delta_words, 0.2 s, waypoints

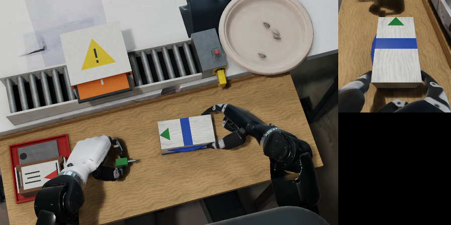R 82 1133 337, -76 64 -11, -15 1 99, 62, tips -18 72 179, -18 150 188, -23 86 125, -40 84 125, -57 84 117. L -99 1127 263, 69 72 -3, -4 8 100, 15, tips 21 101 168, 22 143 173, 26 105 118, 46 107 114, 62 108 107. Camera 1121, 0 95 32, 100 0 0

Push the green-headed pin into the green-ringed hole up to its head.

R down 2 near 2 ccw 1 close 45t500500500i500500500 L right 12 down 7 away 24 tipaway 1 close 15t500499500i500500500
